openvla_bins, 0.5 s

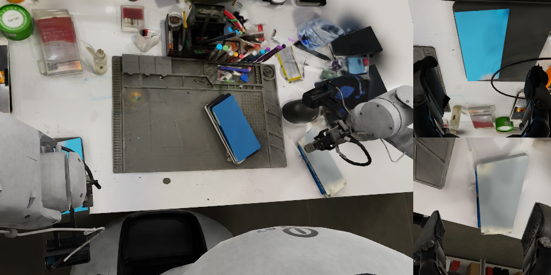R 290 10 907, -28 23 93, 84 -41 35, 92. L -277 109 675, -28 22 94, -95 9 -30, 89. Camera 856, 28 -22 -93

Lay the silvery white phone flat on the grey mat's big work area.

142 132 132 128 128 128 196 128 128 128 128 128 128 190
